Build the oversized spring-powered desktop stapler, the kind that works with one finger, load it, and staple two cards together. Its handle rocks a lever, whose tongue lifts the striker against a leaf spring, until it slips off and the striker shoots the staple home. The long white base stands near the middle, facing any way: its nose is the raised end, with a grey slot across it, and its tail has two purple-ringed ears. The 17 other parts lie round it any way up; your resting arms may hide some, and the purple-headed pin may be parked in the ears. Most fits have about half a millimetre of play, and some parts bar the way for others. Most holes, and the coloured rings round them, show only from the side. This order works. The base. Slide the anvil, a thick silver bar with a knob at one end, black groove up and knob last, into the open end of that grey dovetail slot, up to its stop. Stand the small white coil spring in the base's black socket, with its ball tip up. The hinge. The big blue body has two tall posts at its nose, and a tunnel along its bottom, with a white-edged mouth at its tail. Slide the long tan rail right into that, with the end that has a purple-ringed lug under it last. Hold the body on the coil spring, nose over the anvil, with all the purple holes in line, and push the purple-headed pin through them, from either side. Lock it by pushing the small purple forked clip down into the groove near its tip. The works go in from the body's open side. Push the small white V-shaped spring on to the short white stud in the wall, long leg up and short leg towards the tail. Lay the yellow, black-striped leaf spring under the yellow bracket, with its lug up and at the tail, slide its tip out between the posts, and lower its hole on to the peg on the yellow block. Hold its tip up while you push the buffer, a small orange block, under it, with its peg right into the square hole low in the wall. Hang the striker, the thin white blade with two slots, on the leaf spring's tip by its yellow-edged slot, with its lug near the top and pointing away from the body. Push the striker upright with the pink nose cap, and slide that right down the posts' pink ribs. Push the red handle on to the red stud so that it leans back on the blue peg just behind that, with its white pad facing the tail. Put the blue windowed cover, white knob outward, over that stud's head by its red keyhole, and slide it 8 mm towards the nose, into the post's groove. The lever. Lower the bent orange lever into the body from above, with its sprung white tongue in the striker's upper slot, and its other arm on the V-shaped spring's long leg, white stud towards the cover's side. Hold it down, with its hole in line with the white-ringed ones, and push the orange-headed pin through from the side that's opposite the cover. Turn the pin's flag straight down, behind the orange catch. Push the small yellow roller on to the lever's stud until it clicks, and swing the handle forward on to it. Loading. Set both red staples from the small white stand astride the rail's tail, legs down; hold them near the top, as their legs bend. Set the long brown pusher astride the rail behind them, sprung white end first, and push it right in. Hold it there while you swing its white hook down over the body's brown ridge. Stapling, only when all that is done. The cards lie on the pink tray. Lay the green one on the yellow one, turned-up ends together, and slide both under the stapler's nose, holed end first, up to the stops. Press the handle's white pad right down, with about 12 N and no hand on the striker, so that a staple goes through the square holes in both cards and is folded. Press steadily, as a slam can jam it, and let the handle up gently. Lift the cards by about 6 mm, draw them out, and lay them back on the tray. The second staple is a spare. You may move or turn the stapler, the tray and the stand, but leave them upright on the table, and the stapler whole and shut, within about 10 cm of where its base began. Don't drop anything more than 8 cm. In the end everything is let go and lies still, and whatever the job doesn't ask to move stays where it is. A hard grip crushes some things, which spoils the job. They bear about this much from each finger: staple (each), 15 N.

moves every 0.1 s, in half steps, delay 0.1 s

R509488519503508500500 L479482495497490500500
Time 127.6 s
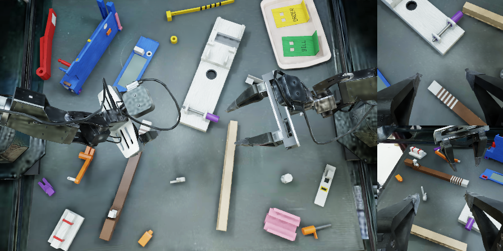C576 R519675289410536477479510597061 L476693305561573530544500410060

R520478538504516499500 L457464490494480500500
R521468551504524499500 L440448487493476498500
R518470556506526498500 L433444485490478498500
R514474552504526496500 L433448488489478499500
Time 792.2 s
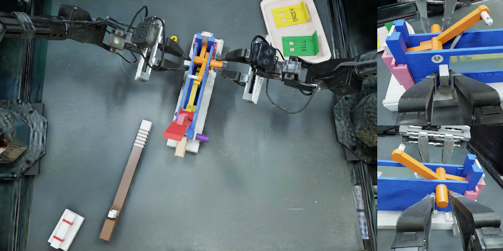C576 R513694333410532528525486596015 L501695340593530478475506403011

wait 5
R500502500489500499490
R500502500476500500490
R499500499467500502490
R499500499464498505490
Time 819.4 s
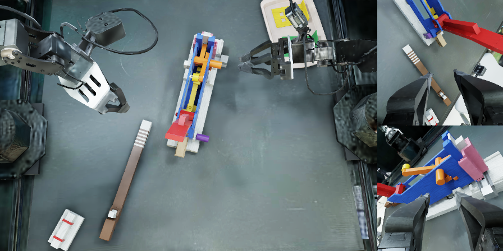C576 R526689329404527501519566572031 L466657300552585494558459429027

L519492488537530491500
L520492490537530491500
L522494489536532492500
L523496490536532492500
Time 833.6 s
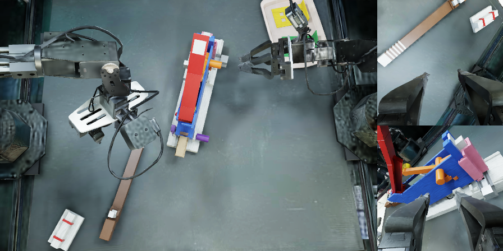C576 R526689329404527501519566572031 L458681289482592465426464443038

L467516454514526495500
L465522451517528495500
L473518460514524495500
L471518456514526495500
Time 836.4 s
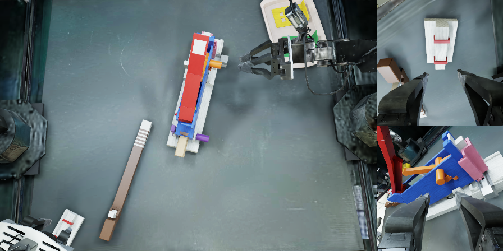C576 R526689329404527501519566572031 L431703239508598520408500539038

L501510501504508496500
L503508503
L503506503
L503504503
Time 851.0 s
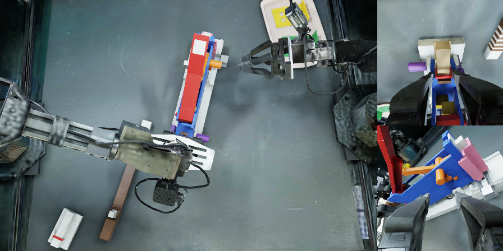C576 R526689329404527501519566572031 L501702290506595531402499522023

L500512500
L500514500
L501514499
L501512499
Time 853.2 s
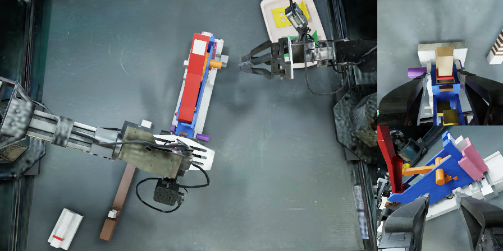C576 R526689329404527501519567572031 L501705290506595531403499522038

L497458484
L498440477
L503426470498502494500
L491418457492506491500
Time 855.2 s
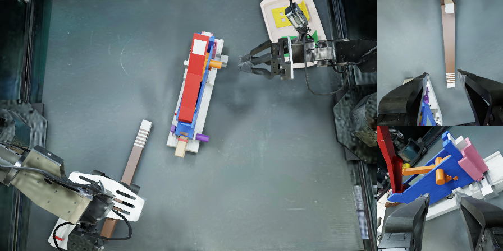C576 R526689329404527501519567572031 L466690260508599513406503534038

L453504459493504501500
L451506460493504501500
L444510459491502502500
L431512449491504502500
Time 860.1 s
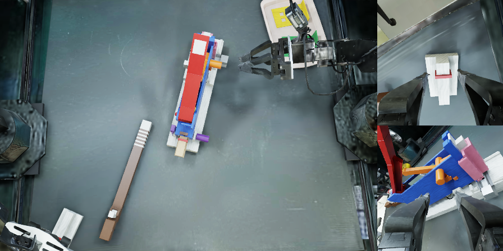C576 R526689329404527501519567572031 L427712232499600497408500539038

L500500500500500500495
L501500501500500500495
L501500501500500500495
L501500501500500500495
L501500501500500500495
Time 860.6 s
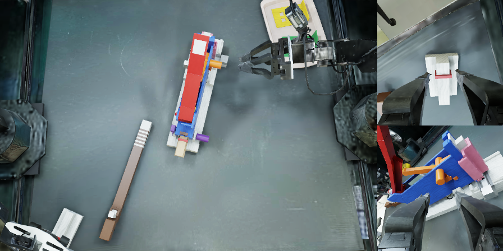C576 R526689329404527501519567572031 L427712232499600497408500539031

L500500500500500500495
L501500501500500500495
L500500500500500500495
L500500500500500500495
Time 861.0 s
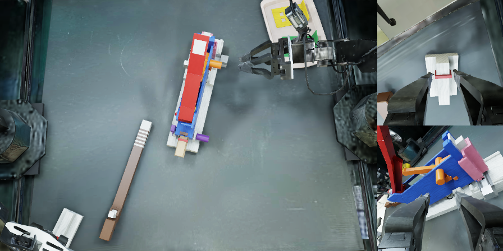C576 R526689329404527501519567572031 L427712232499600497408500539024

L500500500500500500495
L501500501500500500495
hold
L500500500500500500508
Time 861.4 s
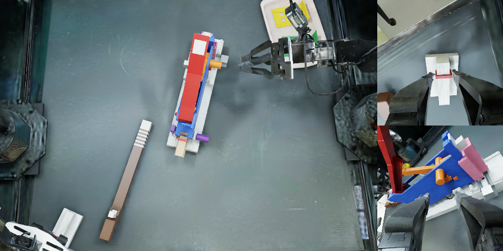C576 R526689329404527501519567572031 L427712232499600497408500539023

hold
hold
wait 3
L500486500
L500470500
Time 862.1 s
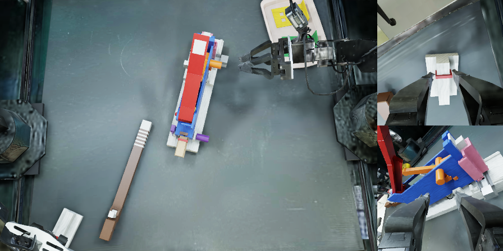C576 R526689329404527501519567572031 L427712232499600498408500539023

L501450499
L505434493
L520412501495496497500
L536394511496494496500
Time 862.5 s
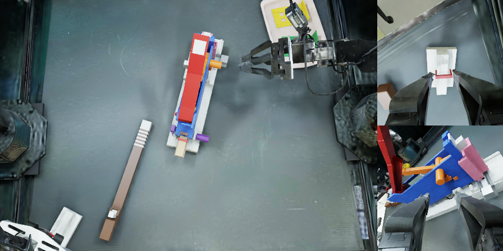C576 R526689329404527501519567572031 L427704234498600499408498538023

L555410523498494494500
L566434532498496494500
L573450534499496496500
L555462523499496496500
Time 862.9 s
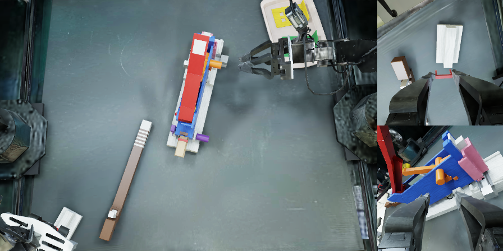C576 R526689329404527501519567572031 L436694240499600500407499536023

L555468523499496496500
L562472528
L574472538499496496500
L557480527
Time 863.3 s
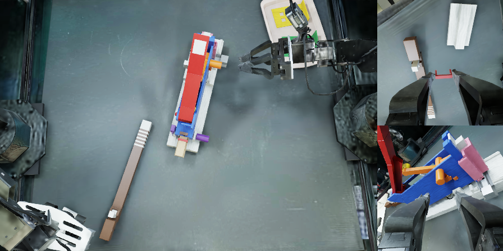C576 R526689329404527501519567572031 L446690246500600500406500534023

L557484527500496497500
L563482529501498499500
L576482540503496497500
L558484532
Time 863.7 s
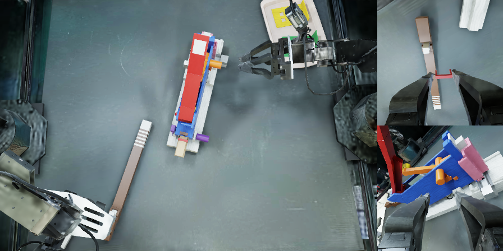C576 R526689329404527501519567572031 L456688252500600501405500532023

L558486529500496497500
L565486531
L576486540500496497500
L556486530
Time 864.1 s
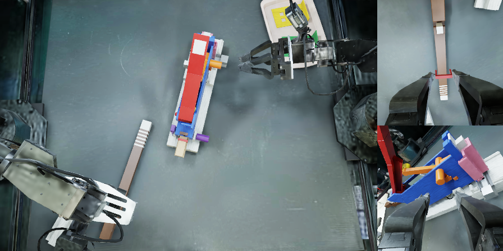C576 R526689329404527501519567572031 L466687258500600502405499530023

L556488530501496499500
L563488532503498497500
L573490542503496497500
L556490533
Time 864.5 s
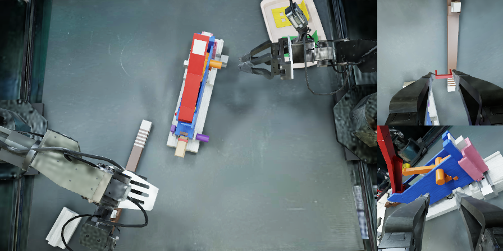C576 R526689329404527501519567572031 L475687264500600503404499528023

L556490533500496497500
L563492535501496499500
L574496544
L558494534
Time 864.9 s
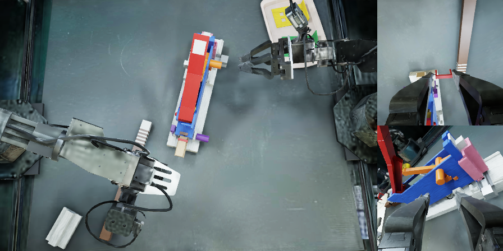C576 R526689329404527501519567572031 L485688271499600504403498526023

L555498534502496496500
L557504537
L561508542503496497500
L550502535
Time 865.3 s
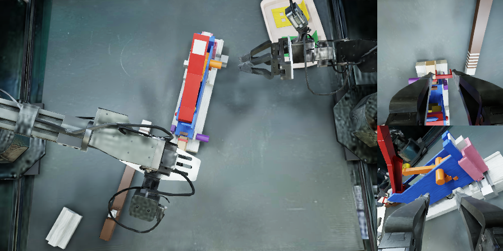C576 R526689329404527501519567572031 L494691278498600505403497524023

L534508526
L524512518
L522512518500500497500
L517508517
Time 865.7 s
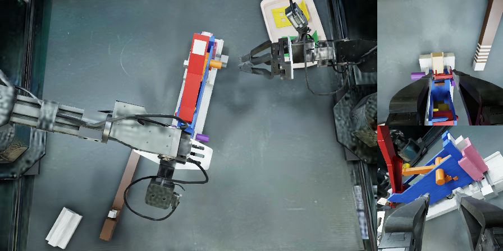C576 R526689329404527501519567572031 L497695282498600506403496522023

L515504514
L514502509
L511504509
L507506507
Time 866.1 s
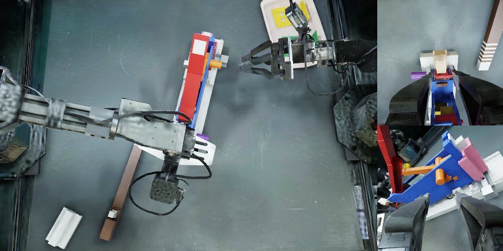C576 R526689329404527501519567572031 L499697284498600506403497522023

L505508509
L501508507
L500502506
L501496501
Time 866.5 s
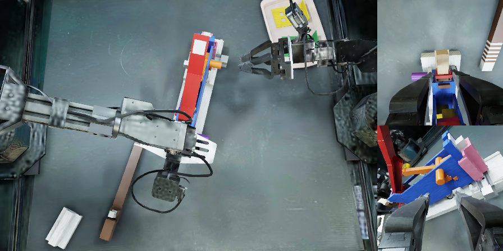C576 R526689329404527501519567572031 L499699285499600506402498522023

L501494501
L501494501
L501492501
L501492501
L501492501
L501494501
L501494499
L501494499
L501496501
L501496501
L501494499
L501494499
hold
L503496500502500496500
L504496499503500492500
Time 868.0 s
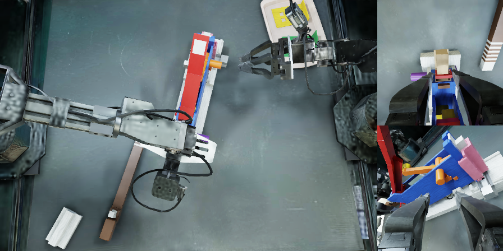C576 R526689329404527501519567572031 L500699286499600506403498523023

L501500501503498495500
L497502497
L496504496
L496502493
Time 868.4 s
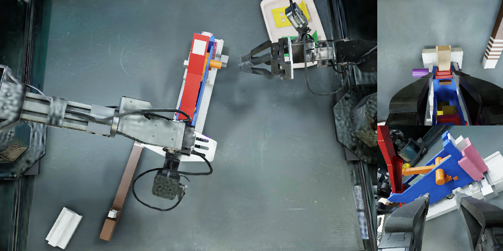C576 R526689329404527501519567572031 L500699287502600507402500522023

L496502496
L498502494
L498502494
hold
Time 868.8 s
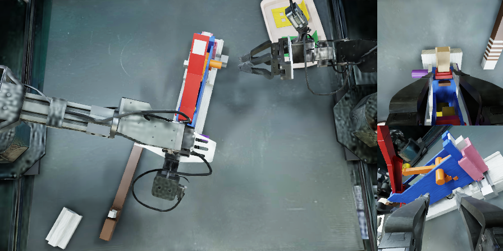C576 R526689329404527501519567572031 L500699286502600508402500522023

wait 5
L500502503
L500506506499502499500
L498506504
hold
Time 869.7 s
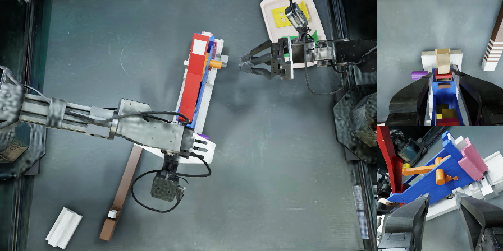C576 R526689329404527501519567572031 L500700286502600507403501522023

L501500504
hold
L500500503
L500500503
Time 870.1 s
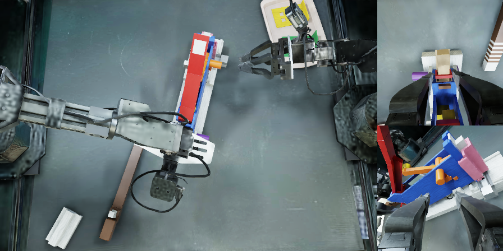C576 R526689329404527501519567572031 L500700286502600507403501523023

L500500506
L501500504
L500502503
L499500501
hold
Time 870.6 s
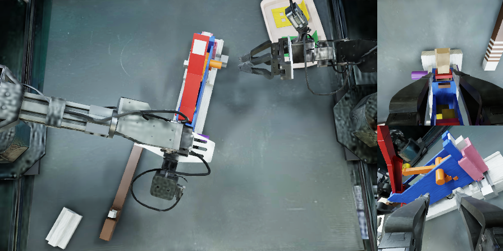C576 R526689329404527501519567572031 L500700286502600507403501523023

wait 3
L501502499
L501504499499500501500
L501508499
L501510499
L503512500
L503512503
L500514503
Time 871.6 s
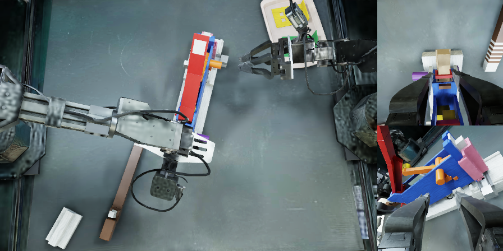C576 R526689329404527501519567572031 L500700286503600506403501523023

L497514503
L497514503
L499512501
L499510501
L499508501
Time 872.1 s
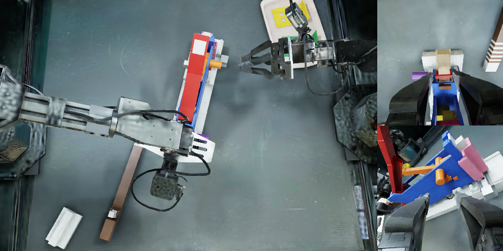C576 R526689329404527501519567572031 L500701286503600506403501523023

L499508501
L499504501
hold
hold
